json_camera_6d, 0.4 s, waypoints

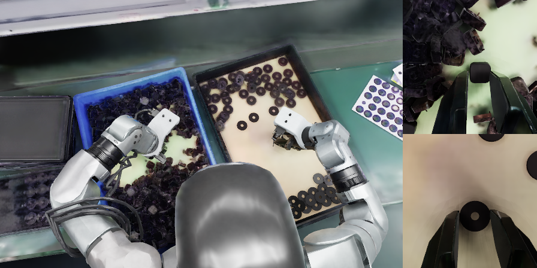R 212 9 790, -42 3 91, 56 -78 29, 27. L -109 39 773, 13 17 98, 82 54 -20, 18. Camera 756, 1 -34 -94
{"right": {"position": [0.212, 0.009, 0.790], "rotation": [-0.713, -0.631, -0.306, 0.563, -0.775, 0.287], "gripper": 0.027}, "left": {"position": [-0.109, 0.039, 0.773], "rotation": [0.562, -0.824, 0.073, 0.817, 0.540, -0.201], "gripper": 0.018}}

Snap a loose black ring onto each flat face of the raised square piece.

{"right": {"position": [0.212, -0.005, 0.740], "rotation": [-0.482, -0.691, -0.539, 0.538, -0.719, 0.441], "gripper": 0.000}, "left": {"position": [-0.090, 0.010, 0.701], "rotation": [0.488, -0.867, -0.103, 0.733, 0.471, -0.491], "gripper": 0.000}}
